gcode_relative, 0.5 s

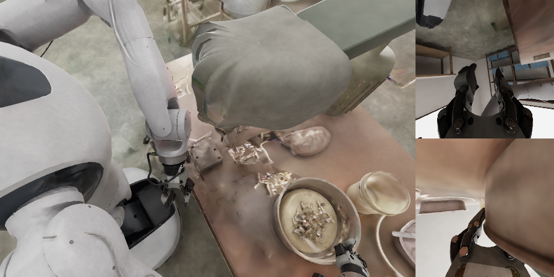R 507 -588 62, 69 18 -70, -16 98 10, 8. L 164 -206 116, -34 -55 -76, 77 -63 11, 35. Camera 175 -337 771, 25 35 -90, 82 -58 0

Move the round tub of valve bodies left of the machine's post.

T1 G91 G1 X-2.8 Y11.9 Z0.0 A0.1 B-0.1 C2.0 S0.0
T2 G91 G1 X0.0 Y0.0 Z0.0 A0.0 B0.0 C0.0 S34.0
